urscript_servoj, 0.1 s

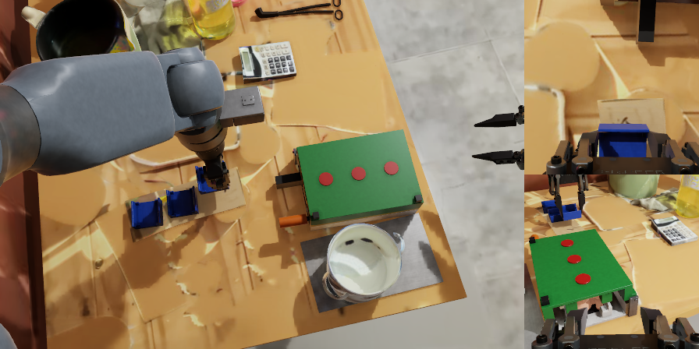R joints -117 -30 51 75 85 25 -67, 493 -288 133, 14 84 -53, 99 -17 0, 51. L joints 107 81 -50 -97 -95 29 33, 464 133 50, 0 0 -100, -98 -22 0, 48. Camera 158 -8 868, 35 8 -93, 3 -100 -7
servoj([-2.0471, -0.5245, 0.8983, 1.3033, 1.4857, 0.4360, -1.1625]) # right
rq_move(128) # right
servoj([1.8685, 1.4118, -0.8763, -1.6903, -1.6527, 0.5033, 0.5681]) # left
rq_move(137) # left

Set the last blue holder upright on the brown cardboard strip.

rq_move(127) # right
servoj([1.8608, 1.4149, -0.8867, -1.7127, -1.6586, 0.5071, 0.5524]) # left
rq_move(244) # left
